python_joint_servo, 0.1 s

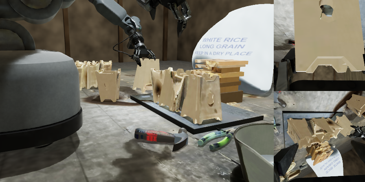R joints 1 -17 -80 121 -96 15 24, 259 -273 340, 36 62 -69, -36 78 51, 99. L joints 9 -37 62 -66 141 11 -51, 440 185 179, 0 -71 -70, 100 7 -7, 78. Camera -80 -835 298, 40 89 -21, 91 -41 0
right.servo_j([0.019, -0.302, -1.398, 2.113, -1.677, 0.268, 0.421])
right.gripper.move(0.099)
left.servo_j([0.162, -0.654, 1.076, -1.158, 2.458, 0.188, -0.897])
left.gripper.move(0.078)

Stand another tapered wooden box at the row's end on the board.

left.servo_j([0.160, -0.703, 1.079, -1.072, 2.505, 0.289, -0.903])
left.gripper.move(0.038)
